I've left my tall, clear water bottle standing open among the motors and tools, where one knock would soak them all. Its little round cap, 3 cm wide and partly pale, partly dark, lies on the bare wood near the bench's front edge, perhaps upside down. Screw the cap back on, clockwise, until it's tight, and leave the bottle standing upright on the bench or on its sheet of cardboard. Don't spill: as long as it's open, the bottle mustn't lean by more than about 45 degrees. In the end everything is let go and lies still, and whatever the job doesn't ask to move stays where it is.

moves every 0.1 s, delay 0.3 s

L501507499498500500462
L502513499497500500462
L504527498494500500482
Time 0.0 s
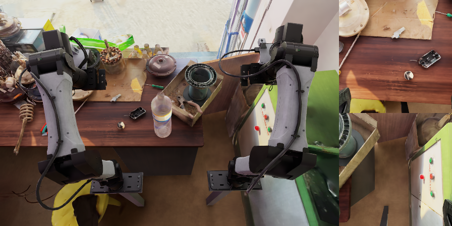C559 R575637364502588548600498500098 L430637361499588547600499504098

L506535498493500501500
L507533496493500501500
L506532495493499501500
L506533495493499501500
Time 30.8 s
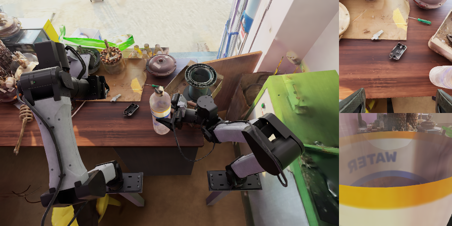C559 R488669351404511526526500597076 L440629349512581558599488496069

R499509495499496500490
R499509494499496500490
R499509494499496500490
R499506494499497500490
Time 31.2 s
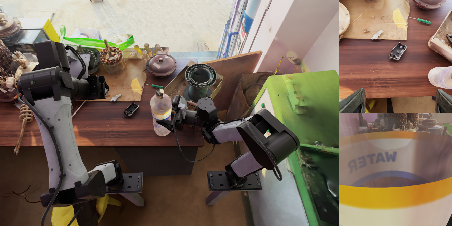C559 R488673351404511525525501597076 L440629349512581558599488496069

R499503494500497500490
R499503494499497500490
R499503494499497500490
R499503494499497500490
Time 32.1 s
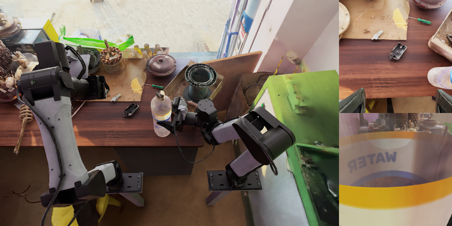C559 R488674351403510524524501597076 L440629349512581558599488496069

R500502498
R500502499
R500502499
R500502499
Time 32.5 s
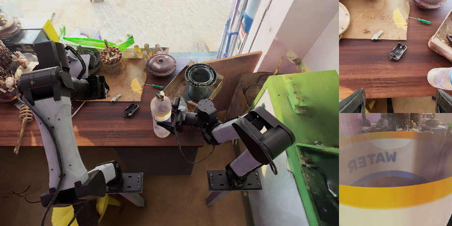C559 R488674350403510523523501597076 L440629349512581558599488496069

R500502499
R500502499
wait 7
R500501500499500500523
R500502500499500500523
R500502500499500500519
R501502501
R501502502
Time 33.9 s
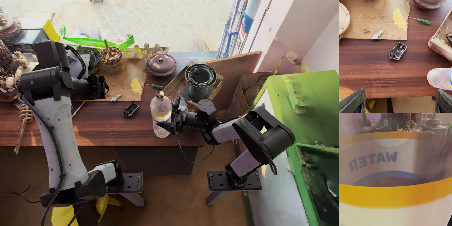C559 R488674350403510522522501598088 L440629349512581558599488496069

R500501502
R500501502
R501500503
R505499502
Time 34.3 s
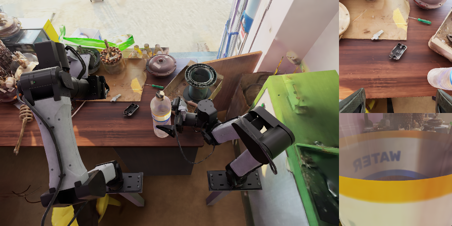C559 R488675349403510521521503598097 L440629349512581558599488496069

R509498500
R521495497
R530490493
R534485489504498501500
R532485487505497501500
R526487486505496501500
R521489487505495501500
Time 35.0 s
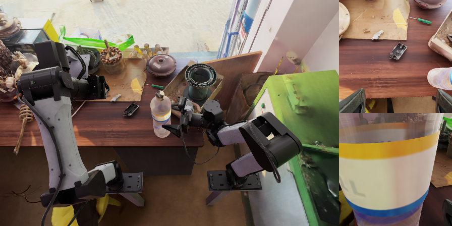C559 R496675349404512525526505597097 L440629349512581558599488497069

R517492488504495501500
R514493489503495501500
R512494490503496501500
R510494491503496500500
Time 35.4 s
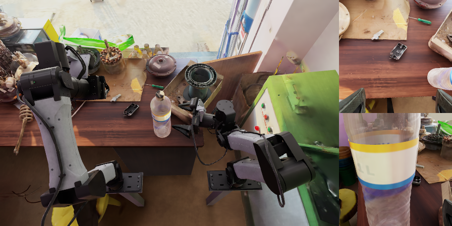C559 R505672348404511525526504596097 L440629349512581558599488497069

R508495492502497500500
R508494493503497501500
R508494494504497501500
R508496494502497500500
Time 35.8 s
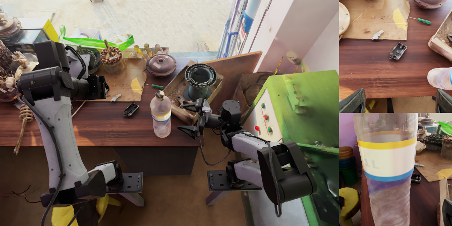C559 R509671346404511524525504597097 L440629349512581558599488497069

R505496494502497500500
R502495495504498500500
R501495496504498500500
R501496497503499500500
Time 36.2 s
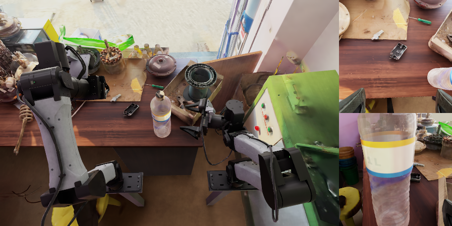C559 R512671345403510524524504597097 L440629349512581558599488497069

R501497498
R501497498
R501498499
R500498499
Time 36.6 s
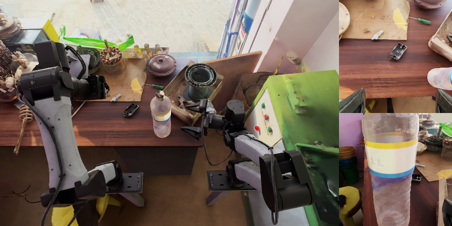C559 R512670345403510523523503597097 L440629349512581558599488497069

hold
hold
hold
hold
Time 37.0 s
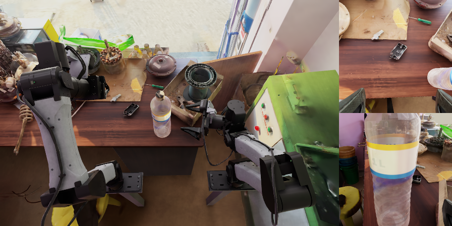C559 R512670344403510523523501597097 L440629349512581558599488497069

L500506502500501500500
L501512505500503500500
L502526509499506501500
L504536511499510502500
L506536509499511502500
L508536509499513502500
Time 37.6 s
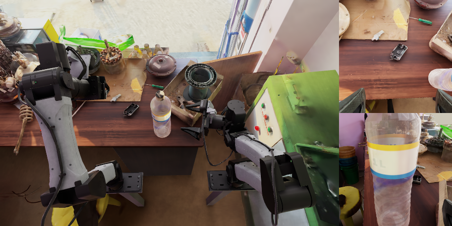C559 R512670344403509522523501597097 L440630350512581558599488496069

L510537510500514502500
L511541511499515501500
L510529506499513500500
L511529506499513500500
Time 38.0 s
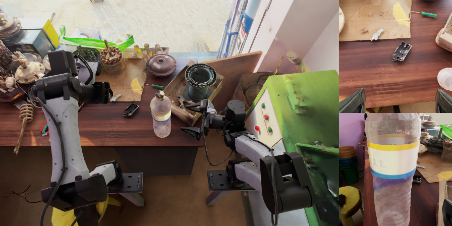C559 R512670344403509522523501597097 L439641354513582556599492490069

L511533511500514501500
L512543511498516501500
L512533506498513500500
L513533506498514500500
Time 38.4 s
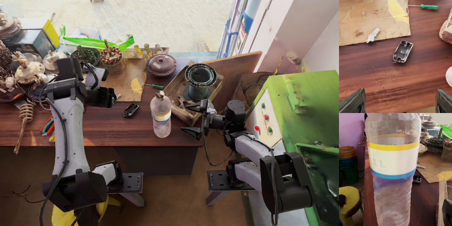C559 R512670344403509522523501597097 L439653358516583554598495479069

L513534510500515500500
L514543511498516500500
L514534505497513499500
L514533505498514500500
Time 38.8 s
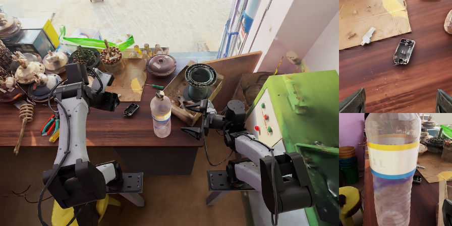C559 R512670344403509522523501597097 L440663362518584552595498470069

L514535509500515500500
L514543509498516500500
L514534503497513499500
L514528503498512499500
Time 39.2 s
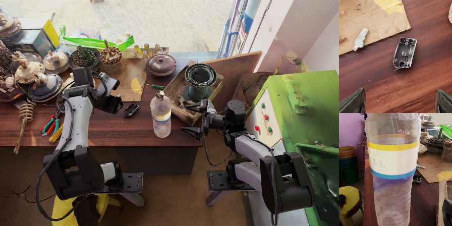C559 R512670344403509522523501597097 L441674366521585549592500460069

L513524504500512499500
L513527503498511499500
L513525501498510499500
L513520501499509498500
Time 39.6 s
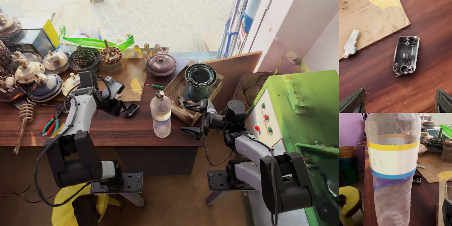C559 R512670344403509522523501597097 L441684370524586545587501451069

L513517499499508498500
L512513498499507498500
L512512498499507498500
L512512499499507498500
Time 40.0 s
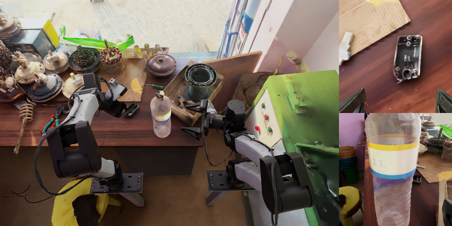C559 R512670344403509522523501597097 L442690372525587543584502446069

L512514498498507497500
L513515498498507497500
L512513498499506497500
L512509497499505497500
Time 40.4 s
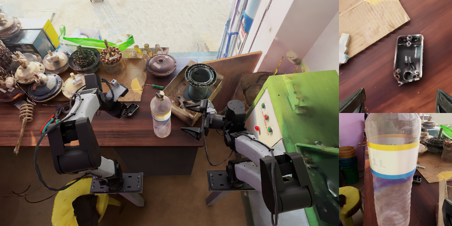C559 R512670344403509522523501597097 L442693372526587542583503444069

L512507496499505497500
L512506496499504497500
L512506496499504497500
L512506496499504497500
